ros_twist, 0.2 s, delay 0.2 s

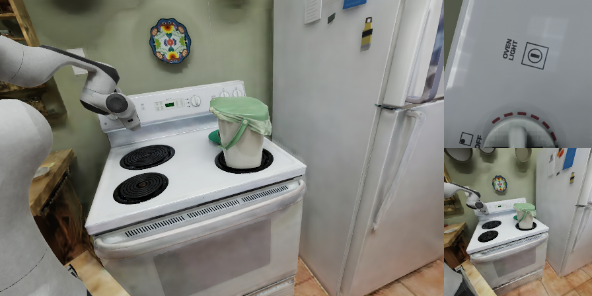R 572 548 192, 55 77 -33, 3 -41 -91, 11. Camera 33 -436 438, 70 57 -43, 59 -80 -9

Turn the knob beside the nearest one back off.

twist: {linear: {x: 0.005, y: 0.002, z: -0.002}, angular: {x: 0.00, y: 0.00, z: 0.00}}
gripper: {position: 0.014}
